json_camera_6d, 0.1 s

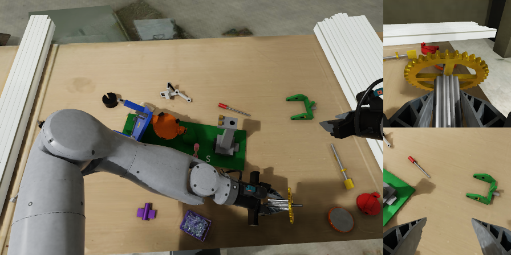R 360 -19 597, -22 -10 97, 92 -35 17, 50. L 248 216 647, 93 29 23, -15 87 -47, 28. Camera 757, 0 -46 -89
{"right": {"position": [0.360, -0.019, 0.597], "rotation": [-0.320, -0.933, -0.164, 0.922, -0.346, 0.174], "gripper": 0.050}, "left": {"position": [0.248, 0.216, 0.647], "rotation": [0.339, -0.399, -0.852, -0.152, 0.871, -0.468], "gripper": 0.028}}

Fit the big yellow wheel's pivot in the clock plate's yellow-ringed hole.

{"right": {"position": [0.360, -0.019, 0.597], "rotation": [-0.319, -0.934, -0.164, 0.922, -0.345, 0.174], "gripper": 0.050}, "left": {"position": [0.218, 0.182, 0.624], "rotation": [0.434, -0.262, -0.862, -0.173, 0.915, -0.365], "gripper": 0.000}}
